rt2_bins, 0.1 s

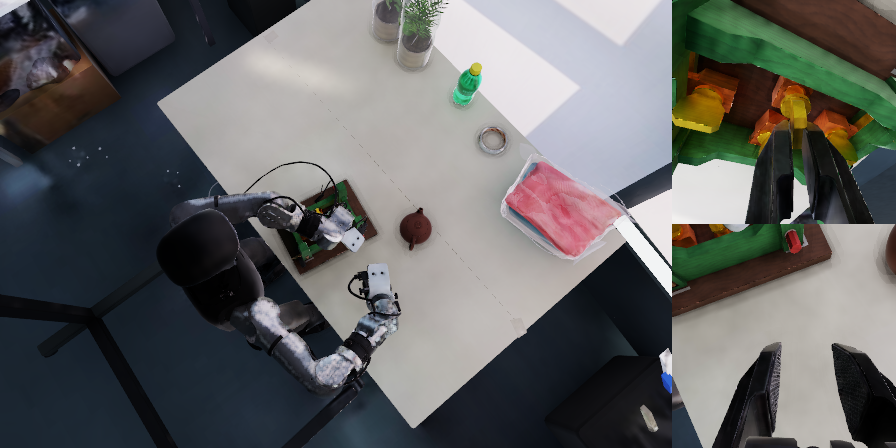R 277 -205 101, 32 56 -76, 86 -50 -1, 33. L 270 -22 64, -6 21 -98, -96 -26 0, 7. Camera 107 -282 1257, 15 21 -97, 79 -61 -1

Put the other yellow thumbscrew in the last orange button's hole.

0 128 128 128 128 128 128 153 128 128 128 128 128 128 195
